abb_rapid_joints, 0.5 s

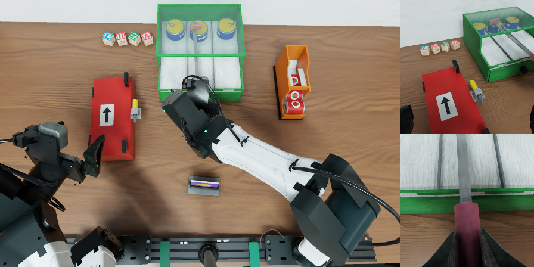R joints 48 108 72 -16 33 31, 385 28 127, 74 -1 -67, 6 -100 8, 19. L joints 38 38 35 -30 52 27, 247 279 260, 89 -29 -34, -30 -95 1, 94. Camera 72 39 785, 32 -2 -95, 0 -100 3
T_ROB_R: MoveAbsJ [47.9,108.0,71.8,-16.2,33.0,30.6], vmax, fine, tool0;
T_ROB_R: g_MoveTo 18.7;
T_ROB_L: MoveAbsJ [37.5,37.9,35.4,-30.4,52.3,27.1], vmax, fine, tool0;
T_ROB_L: g_MoveTo 93.8;

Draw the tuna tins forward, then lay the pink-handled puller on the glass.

T_ROB_R: MoveAbsJ [60.7,94.9,57.2,-23.8,41.6,46.5], vmax, fine, tool0;
T_ROB_R: g_MoveTo 0.0;
